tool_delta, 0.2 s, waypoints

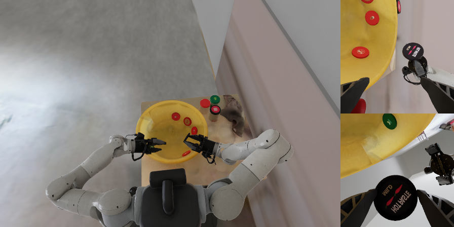R 81 1050 512, -90 13 42, -44 -47 -77, 66. L -77 1050 460, 93 34 15, 34 -94 4, 81. Camera 1301, -2 84 55, 100 3 0

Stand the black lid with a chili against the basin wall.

R500500500500500500489 L532525556499509495501
